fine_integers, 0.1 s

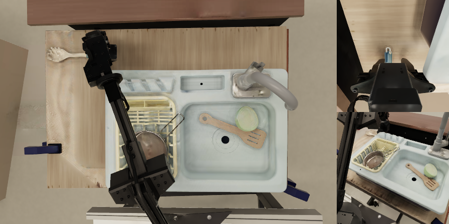R 462 191 32, -1 20 -98, -100 5 2, 32. Camera 347 -15 788, -3 7 -100, -5 -100 -7
46219,19132,3173,-20678,21769,2207,3165

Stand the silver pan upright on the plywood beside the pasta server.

45116,18551,9901,-21966,21332,950,3204
